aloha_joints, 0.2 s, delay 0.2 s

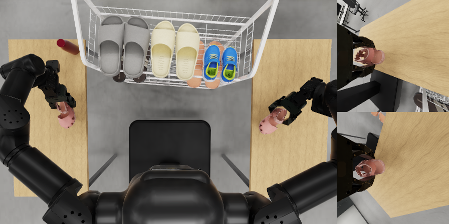R joints -84 -63 145 -61 173 51 -57, 211 -492 1, -51 12 -85, -69 -65 32, 55. L joints -82 52 -132 -56 136 74 26, 251 500 -2, -47 11 -88, 9 -98 -18, 55. Camera 301 7 1109, -6 1 -100, 1 -100 -1
[-1.432, 0.904, -2.308, -0.976, 2.367, 1.290, 0.452, 0.58, -1.473, -1.102, 2.522, -1.066, 3.011, 0.897, -1.004, 0.58]

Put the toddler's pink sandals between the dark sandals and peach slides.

[-1.486, 0.982, -2.258, -1.207, 1.962, 1.278, 0.193, 0.42, -1.473, -1.102, 2.523, -1.066, 3.010, 0.898, -1.003, 0.43]
